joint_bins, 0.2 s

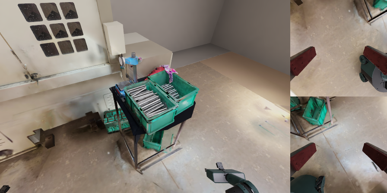R joints 118 -88 73 75 -9 -52 -158, 562 -413 -191, 50 -3 -87, -2 -100 2, 86. L joints -90 -70 65 -100 -38 73 24, 426 647 -151, 27 -11 -96, -5 -99 10, 86. Base. Head 0 42. Camera 304 -1 638, 74 0 -67, 0 -100 0

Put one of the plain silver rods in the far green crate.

128 128 128 128 128 128 128 255 123 141 99 131 89 147 159 255 128 128 128 128 128
